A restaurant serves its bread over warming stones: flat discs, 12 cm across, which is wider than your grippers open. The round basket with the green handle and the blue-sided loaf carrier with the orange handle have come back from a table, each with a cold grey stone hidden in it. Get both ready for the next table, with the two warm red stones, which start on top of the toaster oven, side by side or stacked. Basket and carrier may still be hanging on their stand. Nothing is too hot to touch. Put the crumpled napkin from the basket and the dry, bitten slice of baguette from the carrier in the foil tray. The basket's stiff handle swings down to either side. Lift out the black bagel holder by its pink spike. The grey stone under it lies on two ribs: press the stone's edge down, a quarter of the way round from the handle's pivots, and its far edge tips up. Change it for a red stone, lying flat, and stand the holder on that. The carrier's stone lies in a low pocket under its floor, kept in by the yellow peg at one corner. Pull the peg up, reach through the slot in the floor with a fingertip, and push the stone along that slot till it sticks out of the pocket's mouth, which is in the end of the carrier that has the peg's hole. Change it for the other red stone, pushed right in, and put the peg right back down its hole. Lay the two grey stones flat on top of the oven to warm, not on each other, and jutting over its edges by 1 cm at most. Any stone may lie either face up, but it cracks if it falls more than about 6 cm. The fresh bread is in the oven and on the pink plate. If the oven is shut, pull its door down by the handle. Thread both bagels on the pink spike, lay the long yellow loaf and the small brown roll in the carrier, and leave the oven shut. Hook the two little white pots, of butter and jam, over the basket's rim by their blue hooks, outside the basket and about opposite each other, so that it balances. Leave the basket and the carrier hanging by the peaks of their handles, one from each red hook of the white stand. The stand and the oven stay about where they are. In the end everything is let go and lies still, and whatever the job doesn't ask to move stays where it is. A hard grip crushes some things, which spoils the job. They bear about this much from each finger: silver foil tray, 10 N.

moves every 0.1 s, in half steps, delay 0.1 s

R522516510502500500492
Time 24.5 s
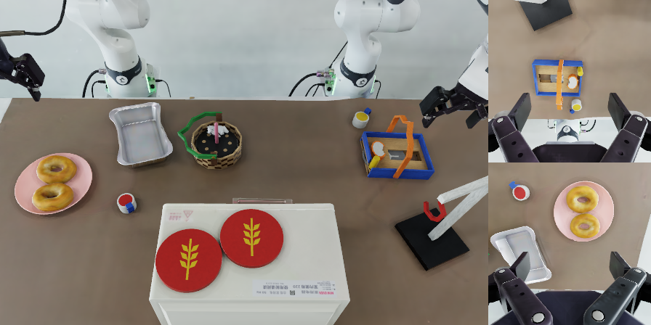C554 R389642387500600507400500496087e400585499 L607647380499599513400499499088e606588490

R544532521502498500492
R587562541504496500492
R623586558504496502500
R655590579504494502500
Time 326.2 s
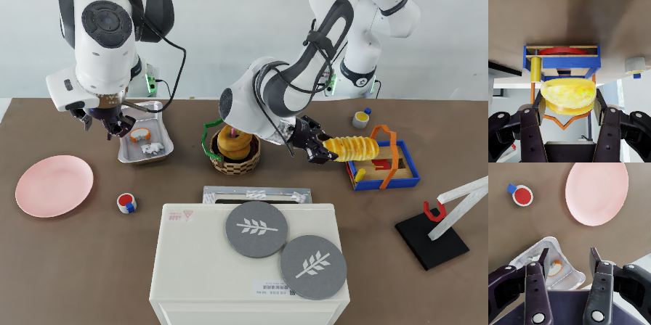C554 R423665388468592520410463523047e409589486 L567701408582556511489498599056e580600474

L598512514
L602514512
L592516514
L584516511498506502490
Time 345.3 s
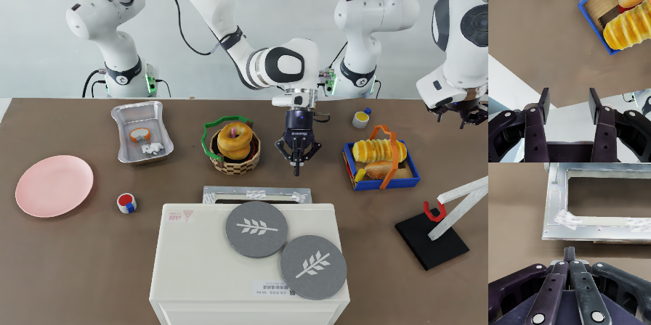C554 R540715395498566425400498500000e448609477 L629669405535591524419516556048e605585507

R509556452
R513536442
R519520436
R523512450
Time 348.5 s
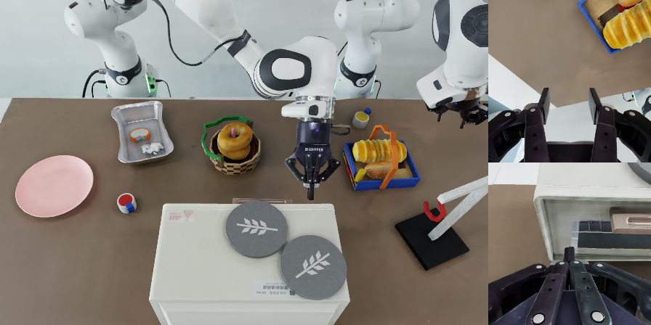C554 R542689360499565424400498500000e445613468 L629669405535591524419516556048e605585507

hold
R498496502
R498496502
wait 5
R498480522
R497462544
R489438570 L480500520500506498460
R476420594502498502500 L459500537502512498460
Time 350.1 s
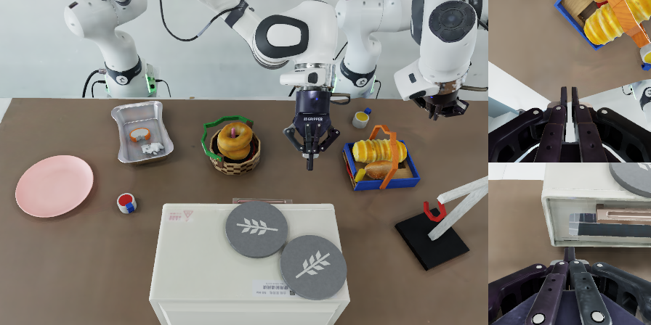C554 R538675374500571430400498498000e437602477 L618669412539589524426515566004e603585512

R287452558534490503500 L351502648506542496500
R281452562534490503500 L350506635504542498500
R285454566534490503500 L344510615504542496500
R291454568534488503500 L338510597506540496500
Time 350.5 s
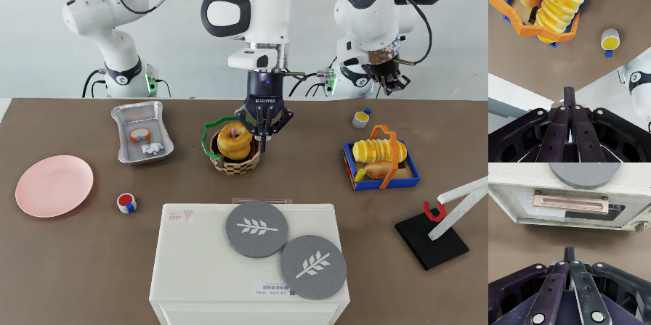C554 R506666381501586449400496491000e418589491 L590668433547586517446514583000e603586528

R293454566534490503500 L333512579506538494500
R291454564534492503500 L327512563506536492500
R293454562534492503500 L319510551508534492500
R297454561536492503500 L309508543510532492500
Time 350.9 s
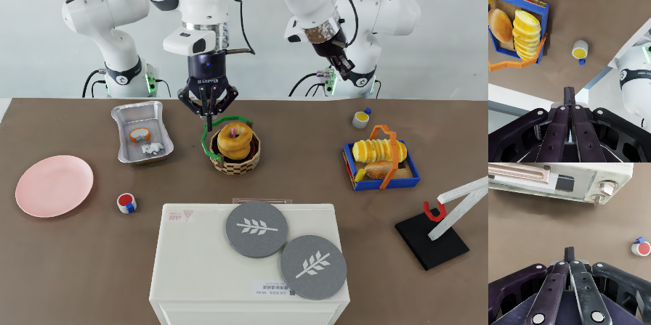C554 R480658388502594465401496485000e407585505 L568668443553584507466514593000e602586531

R299456559536492503500 L301512539512532492500
R303456555536492503500 L297514535514530492500
R321460549534494501500 L297514533512530490500
R339460541532496501500 L299514529510532490500
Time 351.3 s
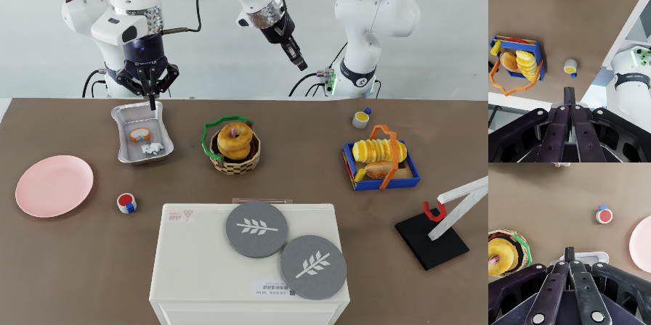C554 R446650397500599488403497477000e399585514 L537667451557582497489511599000e593586518

R379466530524498500500 L300516525510534488500
R412474519516498500500 L298520525510534488500
R450486509508500500500 L300544511510536488500
R474494504 L300568501510536488500
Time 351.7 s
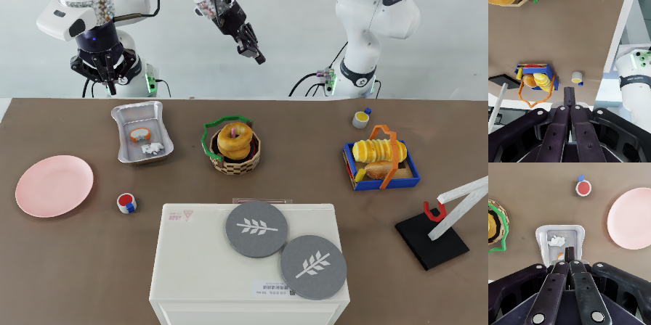C554 R431646401499600499403499474000e397585516 L509668456560578485513509599000e578592499

R486498502 L320608479510536488500
R488498500 L341636463510536488500
R488498498 L369656444510536486500
R490498498 L391662430510536486500
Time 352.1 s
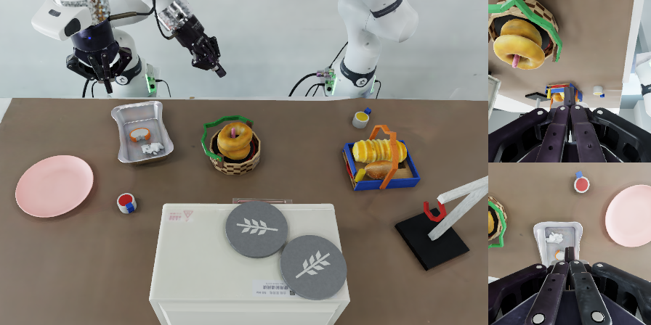C554 R430646401499600500403499474000e397585516 L487681452561575474533506594000e560605486

R494498500 L409650430508532490500
L417636437506530492500
L433600453506522496500
L445572465504518498500
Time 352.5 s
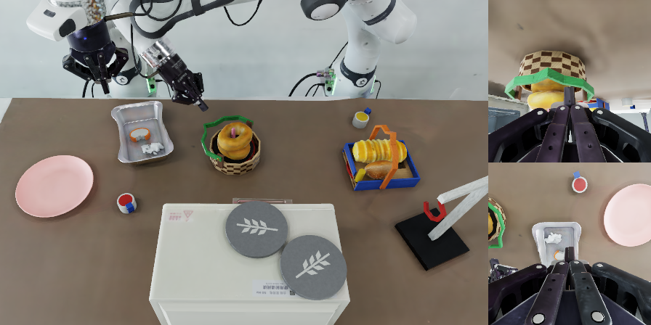C554 R429646401500600500403500475000e396585516 L475706441561570464550500586000e546623481

L460540479504510502500
L472518488502506504500
L480506492
L484502494
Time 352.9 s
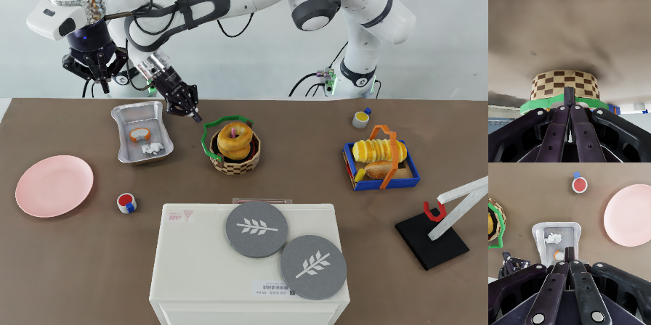C554 R429646401500600499403500475000e396585516 L472711440561570463553499585000e542628480

L486504494
L486506496
L490506496
L492506498
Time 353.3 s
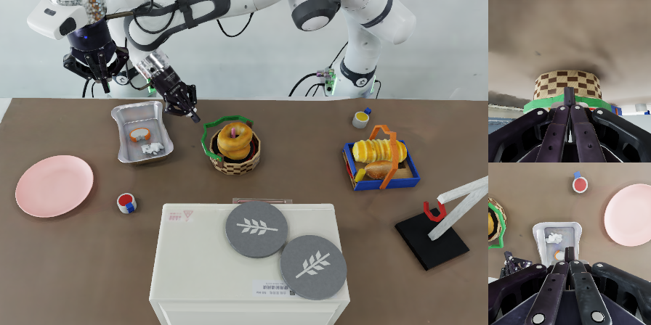C554 R429645401500600499403500475000e396585516 L471710439559571462554499584000e542628480

L496506500
L498506500
L498504500
hold
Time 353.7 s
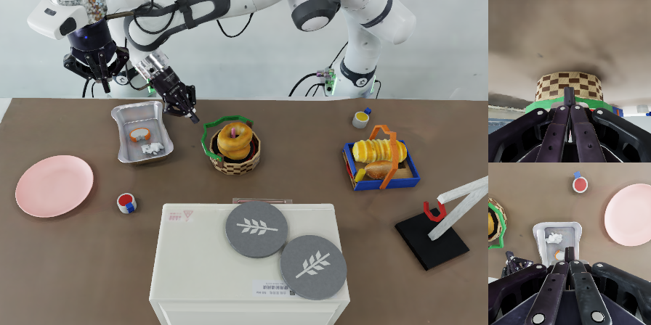C554 R429645401500600499403500475000e396585516 L470711439559571462554500584000e542628480

hold
hold
hold
hold
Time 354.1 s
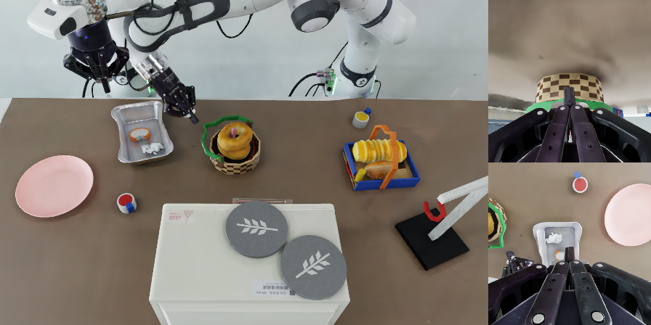C554 R429645401500600499403500475000e396585516 L470711439559572462554500584000e542629480

hold
L516514492
L530530483
L542540475
L551548471
L544534479
L534518489
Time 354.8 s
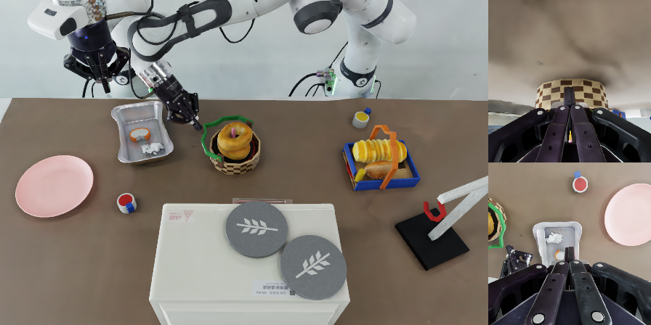C554 R429646401500600500403500475000e396585516 L473717436559572463554498584000e543629478

L524502498
L516496504
L514472506500502510500
L512450508506500516500
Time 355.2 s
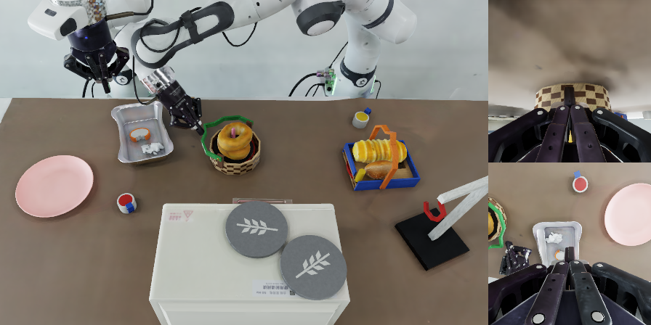C554 R429646401500600500403500475000e396585516 L474718434558572463555499584000e546627476

L518426506514500524500
L526412508521498530500
L538410507525500532500
L548414503527500532500
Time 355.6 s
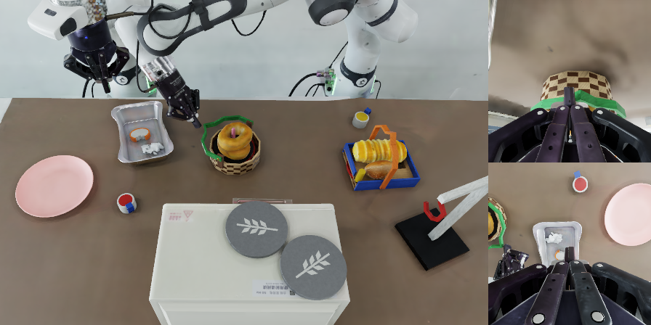C554 R429646401500600500403500475000e396585516 L472708433548581467554502584000e552619476

L558422499527502532500
L564430497529502533500
L572440491527502532500
L578446487527502532500
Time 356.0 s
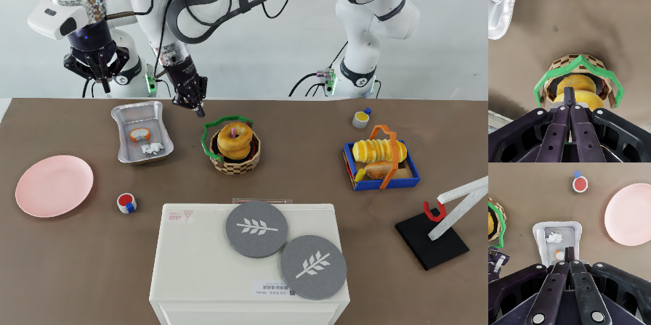C554 R429646401500600500403500475000e396585516 L476694430531593478554501584000e568605476

L582456483525500532500
L586462481525500532500
L578474485522500528500
L570484489518500522500
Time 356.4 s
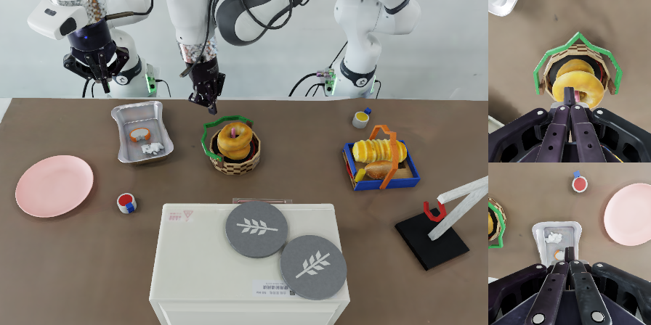C554 R429646401500600500403500475000e396585516 L486685424511599493555500584000e583595482

L556492497514500518500
L544496503512500516500
L528498508508500512500
L520500512504500506500
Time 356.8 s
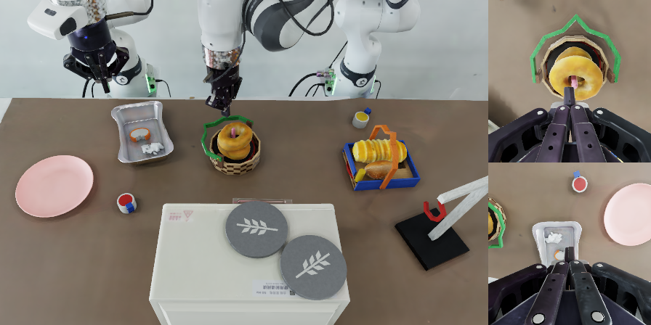C554 R429646401500600500403500475000e396585516 L493684421503600498554500584000e588591488

L510500516
L506500518
L504500516
L506498514
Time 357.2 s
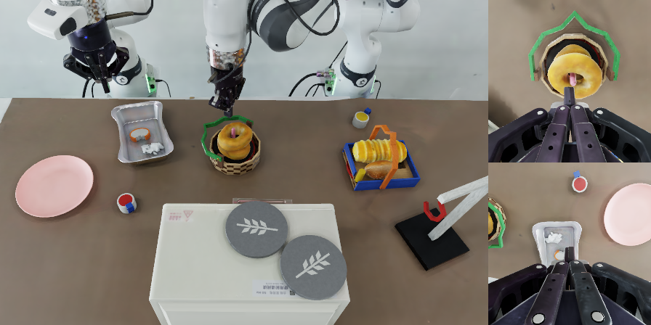C554 R429646401500600500403500475000e396585516 L494684421502600499555500584000e589590490

L506498510
L506498506
L504498504
hold
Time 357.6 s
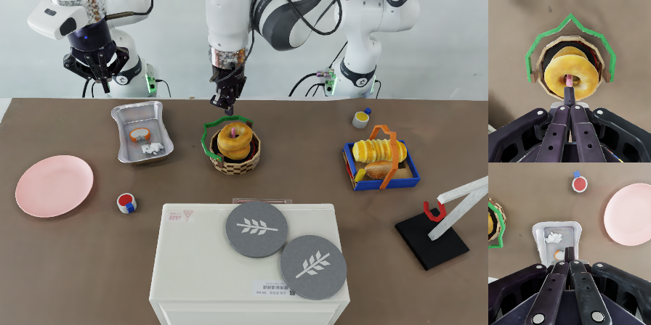C554 R429646401500600500403500475000e396585516 L495684423501600499554500584000e589590492

hold
hold
hold
hold
R500522492500498500540 L492476504
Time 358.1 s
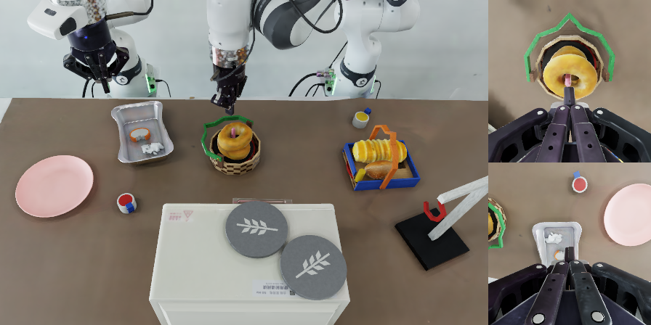C554 R429646401500600499403500475000e396585516 L495684423501600499554500584000e589589493

R498544484500494500540 L486452508
R497588468502486500540 L486418508502496500500
R495624454502478500540 L492390508500494498500
R493654440504474500540 L530400489500478496500
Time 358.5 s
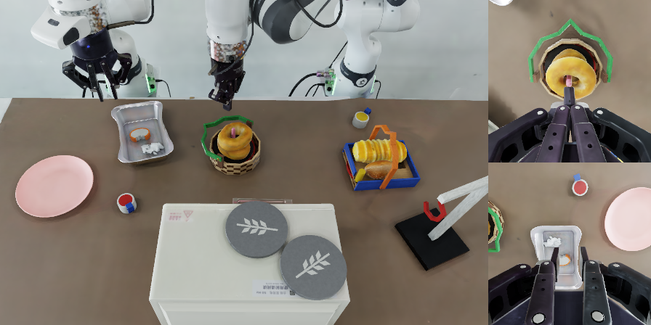C554 R429652399500600498404500473031e396585515 L493679424500600499554501584000e589589494

R493672430504472502535 L566420473498464494500
R495676426506470502522 L617448450498444492500
R495676424506470502510 L649466435496432490500
R495672424504470502500 L671478427496422488500
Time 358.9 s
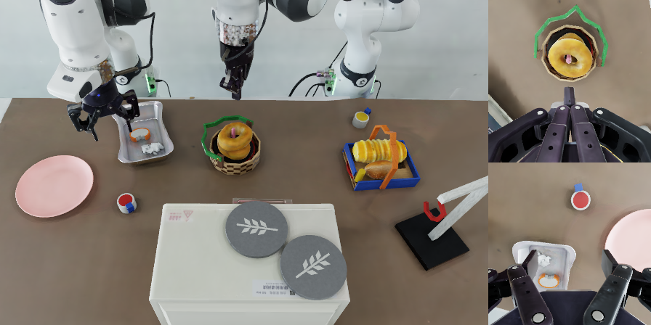C554 R428679390500600498409499459071e400585504 L505667417502600498535501594000e590587501

R495670424504470500500 L679482429496418488500
R495654430504474500500 L679482433496416488500
R497640436506476498500 L677482437496418488500
R499606448506482496500 L659484445496424488500
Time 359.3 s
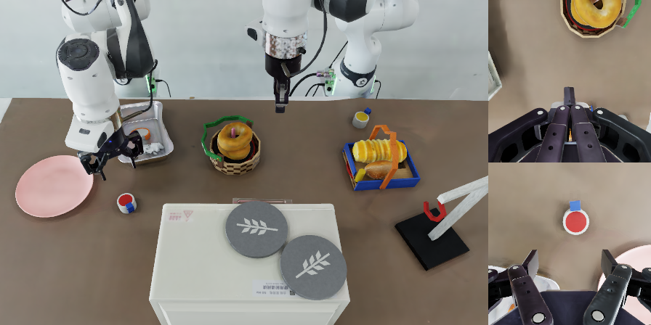C554 R427700382498600497415497448071e404587492 L528665405507600498501502600000e592586505

R501578456506488496500 L643486452496430488500
R503544464504494494500 L609490466498446490500
R505520470504496494500 L584492475498458490500
R504508474504498494500 L552494489498474490500
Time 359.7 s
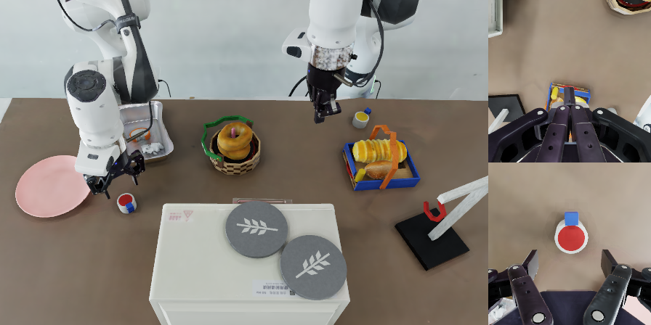C554 R426712379497600498418497442071e407590483 L549663397509600499467504594000e594586506

R504504476504500494500 L532494497498484490500
R504506478504500494500 L520494502500492490500
R502508480504500494500 L516496504500494490500
R502510484504500496500 L516496504500494490500
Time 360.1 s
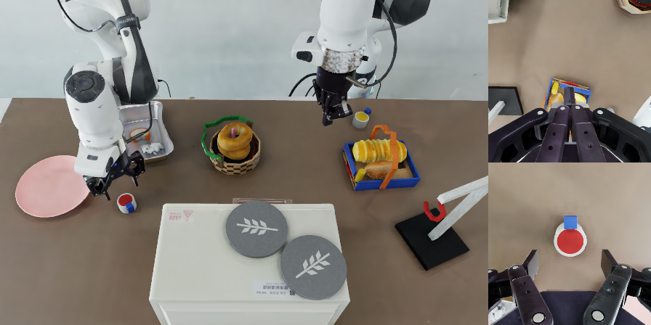C554 R427712378498600498419497442071e408590482 L551663396509600499463504593000e594586506

R502510488 L516496502500494490500
R504508496 L512496502500496492500
R504502500 L504496502
R504498504
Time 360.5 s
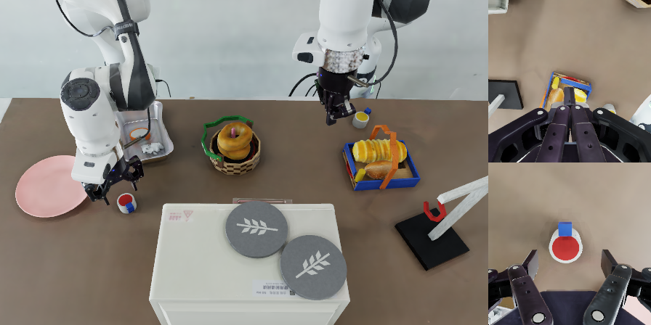C554 R427713375500600499418499442071e408591480 L554662396513599500461505592000e594586506

R502496504 L498496498
R500494504 L498496496
R498496504 L498498496
R498496504 L498500496
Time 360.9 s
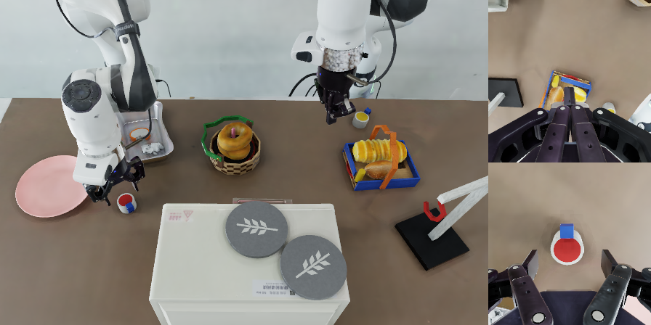C554 R427713375500600500419499442071e408591479 L554662397514599499461506592000e594586506

R498496504 L498502498
R500496504 L498502498
R500496506 L498502498
R500496506 L498502498
R500510506 L498502498
R500526506 L498502498
R500544506 L498502498
R500562506 L498502498
R500568500 L498502498
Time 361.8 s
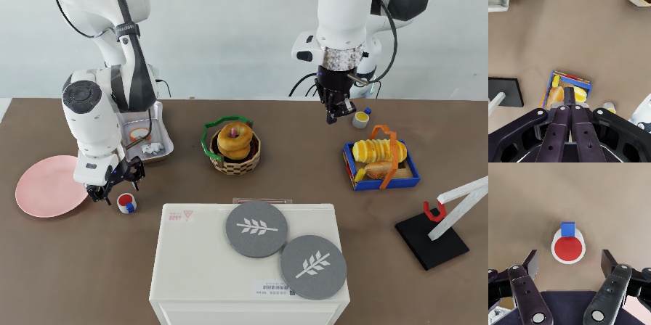C554 R427715376500600500419500442071e409592479 L554662396514599499461506592000e594586506

R500568496 L498502498
R500552494 L498502498
R502534492 L498502498
R502522492
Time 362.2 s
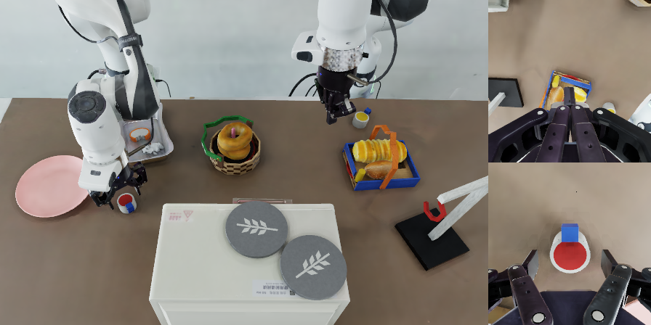C554 R427722377499600501418500442071e409593476 L554662396514599500461506592000e594586506

R502516492
R500514492498498500460
R500516492498498500460
R500514494498498500460
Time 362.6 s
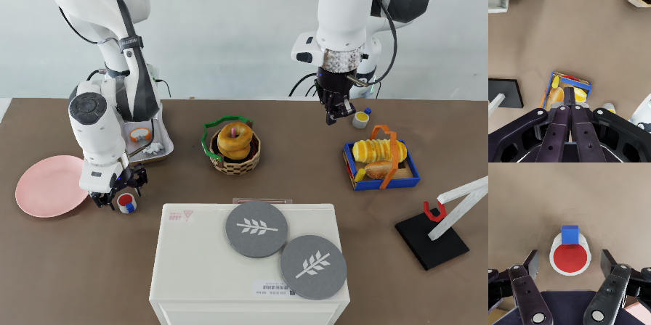C554 R427722377499600501419500442063e410593475 L553662396513599500461505592000e594586505

R500512496498500500460
R500510498500500500460
R500510500500500500460
R500486500500500500460
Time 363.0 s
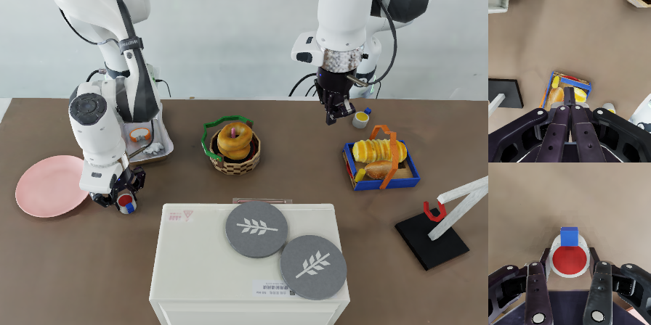C554 R427723376500600500419500442044e410593475 L553662396513599500461505592000e594586505

R500462500
R504430504
R508398510
R527380538500494500490
R543376567500490500490
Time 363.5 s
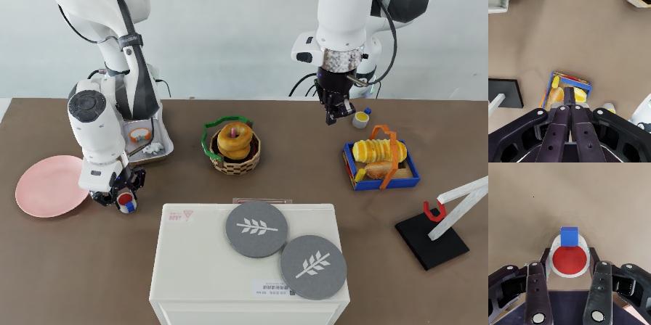C554 R428719376500600499419500441044e409592477 L553662396513599500461505592000e594586505

R566388607500484500490
R582406639500480502490
R591430666500476504490
R593446676500478504490
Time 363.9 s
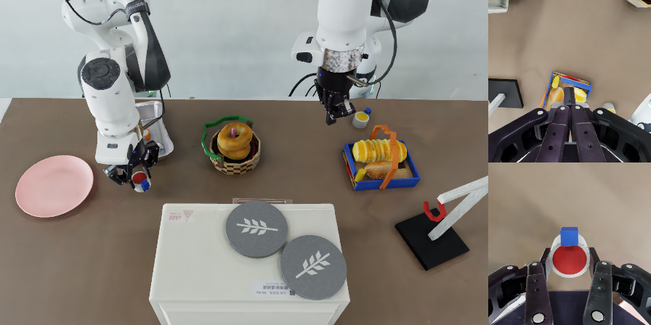C554 R440707387503600500425502434044e407588489 L553662396513599500461505592000e594586505

R591462678500478504490
R587472676498478504490
R583492669498478504490
R583506663498480502490
